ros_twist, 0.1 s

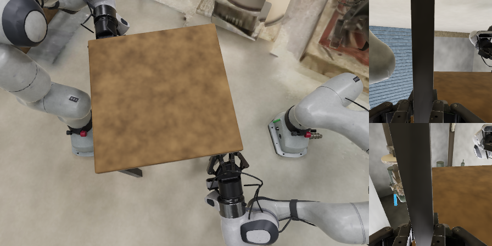R -163 -105 380, 90 16 40, -18 98 1, 27. L 117 285 379, -98 -19 5, 19 -98 -1, 26. Camera -314 17 1127, 28 1 -96, 1 -100 0

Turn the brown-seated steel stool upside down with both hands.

right_twist: {linear: {x: 0.039, y: 0.004, z: 0.014}, angular: {x: 0.00, y: 0.05, z: 0.00}}
right_gripper: {position: 0.001}
left_twist: {linear: {x: 0.043, y: 0.000, z: 0.015}, angular: {x: 0.01, y: -0.04, z: 0.01}}
left_gripper: {position: 0.000}
